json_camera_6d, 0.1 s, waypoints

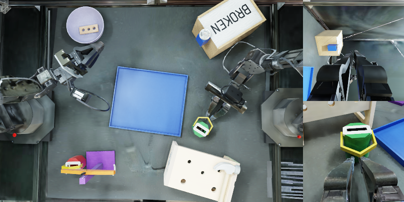R 200 60 809, -53 81 27, -82 -56 7, 6. L -144 -154 649, 86 -52 1, -3 -7 -100, 0. Camera 853, -3 -7 -100
{"right": {"position": [0.200, 0.060, 0.809], "rotation": [-0.207, 0.182, -0.961, -0.823, -0.564, 0.071], "gripper": 0.006}, "left": {"position": [-0.144, -0.154, 0.649], "rotation": [-0.517, -0.853, 0.077, -0.031, -0.071, -0.997], "gripper": 0.000}}

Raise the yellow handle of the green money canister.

{"right": {"position": [0.197, 0.058, 0.778], "rotation": [-0.214, 0.178, -0.960, -0.814, -0.575, 0.075], "gripper": 0.005}, "left": {"position": [-0.143, -0.154, 0.649], "rotation": [-0.517, -0.853, 0.078, -0.031, -0.072, -0.997], "gripper": 0.000}}
